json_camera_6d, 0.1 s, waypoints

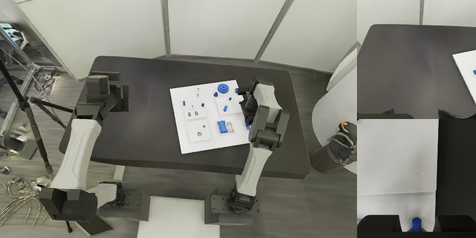R 348 28 1021, 1 48 88, 99 -11 5, 11. L -245 -61 828, 3 -35 94, 100 5 -2, 73. Camera 934, 0 -47 -88
{"right": {"position": [0.348, 0.028, 1.021], "rotation": [-0.119, -0.869, 0.480, 0.993, -0.107, 0.051], "gripper": 0.011}, "left": {"position": [-0.245, -0.061, 0.828], "rotation": [0.041, -0.936, -0.350, 0.999, 0.050, -0.017], "gripper": 0.073}}

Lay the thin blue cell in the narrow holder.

{"right": {"position": [0.347, 0.010, 0.987], "rotation": [-0.129, -0.866, 0.484, 0.991, -0.121, 0.048], "gripper": 0.006}, "left": {"position": [-0.245, -0.061, 0.828], "rotation": [0.041, -0.937, -0.348, 0.999, 0.050, -0.017], "gripper": 0.073}}
